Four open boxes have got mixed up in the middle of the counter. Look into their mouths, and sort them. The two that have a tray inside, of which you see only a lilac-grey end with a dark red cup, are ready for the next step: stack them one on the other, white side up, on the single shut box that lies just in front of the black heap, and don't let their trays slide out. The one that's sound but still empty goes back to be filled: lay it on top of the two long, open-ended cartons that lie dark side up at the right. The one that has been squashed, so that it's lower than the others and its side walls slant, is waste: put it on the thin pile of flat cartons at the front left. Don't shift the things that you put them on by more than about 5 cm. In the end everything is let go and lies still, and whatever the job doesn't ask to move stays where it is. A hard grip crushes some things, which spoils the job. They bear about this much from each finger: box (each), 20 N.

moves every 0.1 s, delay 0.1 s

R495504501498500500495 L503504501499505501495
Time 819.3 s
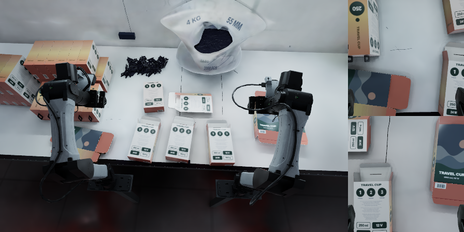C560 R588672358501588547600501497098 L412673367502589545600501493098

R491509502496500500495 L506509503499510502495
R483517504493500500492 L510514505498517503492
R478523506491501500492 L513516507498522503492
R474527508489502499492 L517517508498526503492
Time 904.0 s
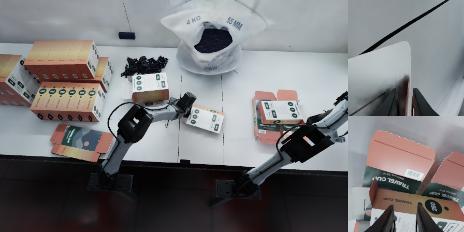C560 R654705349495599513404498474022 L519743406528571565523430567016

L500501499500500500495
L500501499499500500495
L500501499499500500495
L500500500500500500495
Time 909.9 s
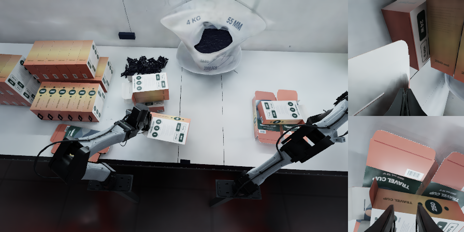C560 R654705349495599513404498474022 L463721378523566571514425565002

L466521483494504503500
L458520483494503503500
L472518485494504503500
L474519484494505503500
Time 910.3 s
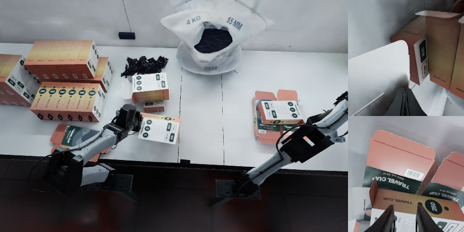C560 R654705349495599513404498474022 L452721376522567571513426565002

L469521482493505502500
L460520481494504502500
L476519484494505502500
L479519483494506501500
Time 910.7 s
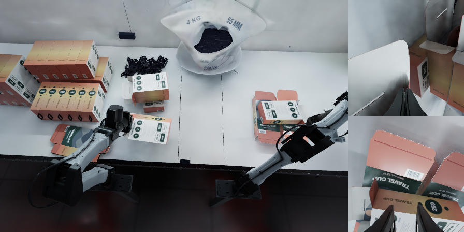C560 R654705349495599513404498474022 L440721375519567572512426566002

L473521481493505500500
L464520479494503500500
L480518482495506500500
L483518482495507500500
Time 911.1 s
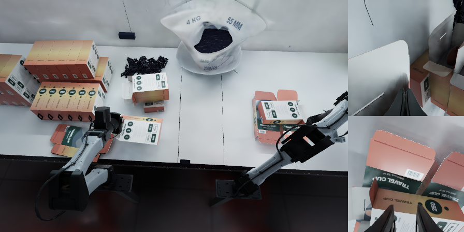C560 R654705349495599513404498474022 L428721373516568572510426567002

L477519480494506499500
L469519479495504499500
L483517483496506498500
L486516483496506498500
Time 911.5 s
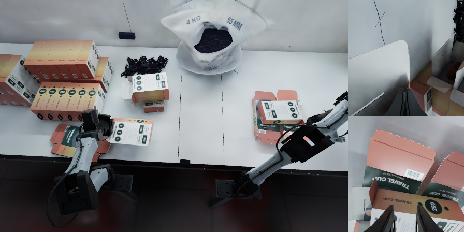C560 R654705349495599513404498474022 L416721370513569571509427568002

L481516481496505497500
L472514480497503497500
L484512486498505497500
L485509489498506497500
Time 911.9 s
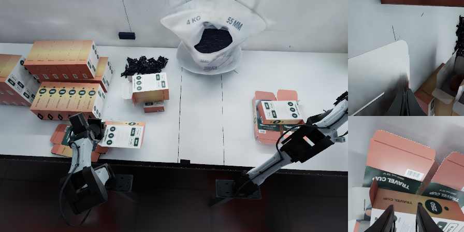C560 R654705349495599513404498474022 L406723366511570570506429570002

L480507489499506497500
L469504488500503498500
L482502493502505499500
L482501494502506498500
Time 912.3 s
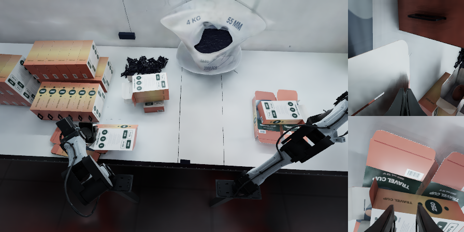C560 R654705349495599513404498474022 L395725362509572569504431572002

L477502493501505497500
L467503492501504497500
L480502496503505498500
L480502497503505499500
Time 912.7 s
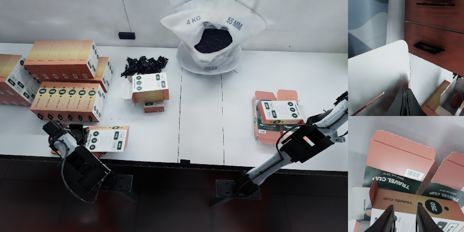C560 R654705349495599513404498474022 L385725359509572568502431573002

L476503496503505498500
L466504495502503497500
L478504497503504497500
L478503499503505498500
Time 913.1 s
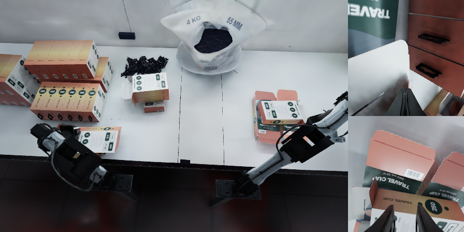C560 R654705349495599513404498474022 L374725358508572569502431573002

L473503499503505497500
L464505499503504497500
L476505499503504497500
L477505500503504497500
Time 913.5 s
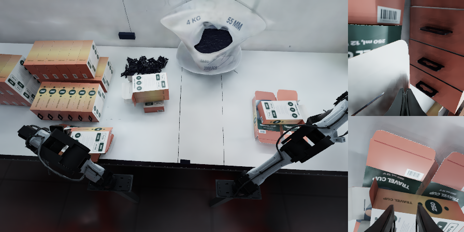C560 R654705349495599513404498474022 L362725357508573568503431573002

L473505500503504496500
L465506500504503497500
L468511499504503497500
L475513500504503497500
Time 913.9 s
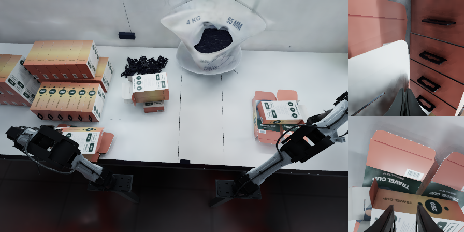C560 R654705349495599513404498474022 L351725358508573568503431573002

L483513500503503496500
L491516500503503495500
L495518500503503495500
L498520500503502495500
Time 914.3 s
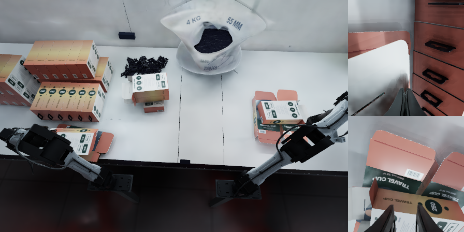C560 R654705349495599513404498474022 L343728358509573568505431573002

L500517500504502496500
L501515501504502496500
L504516500504501495500
L505518500503501495500
